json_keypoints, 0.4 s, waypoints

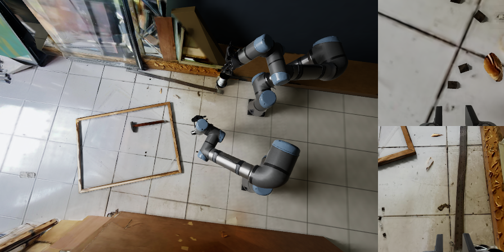R 372 -370 420, 45 -1 -89, -2 -100 0, 22. L 455 -16 65, 0 0 -100, -92 -40 0, 25. Camera 505 205 1368, 3 -20 -98, -99 -14 0
{"right": {"points": [318.2, -368.5, 527.5, 372.2, -348.8, 420.1, 371.4, -390.9, 420.2]}, "left": {"points": [454.9, -15.3, 184.8, 433.8, -24.9, 64.8, 475.5, -6.7, 64.7]}}

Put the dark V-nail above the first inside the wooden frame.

{"right": {"points": [318.4, -368.5, 527.5, 372.3, -348.7, 420.1, 371.5, -390.8, 420.2]}, "left": {"points": [457.7, -31.3, 134.9, 435.7, -37.7, 14.9, 479.6, -24.5, 14.9]}}
